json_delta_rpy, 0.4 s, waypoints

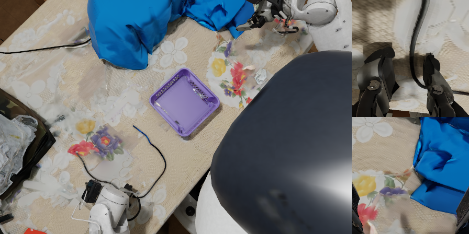R 352 -452 173, 74 31 -60, 38 -93 -1, 120. L 250 272 12, 0 0 -100, 30 -95 0, 32. Camera 204 54 962, 10 -12 -99, -76 -65 0

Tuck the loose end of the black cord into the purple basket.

{"right": {"position": {"x": -0.2, "y": 0.2, "z": -0.3}}, "left": {"position": {"x": 0.2, "y": -0.5, "z": 0.1}, "rotation": {"roll": -0.1, "pitch": 0.0, "yaw": 0.0}, "grip": 0.23}}
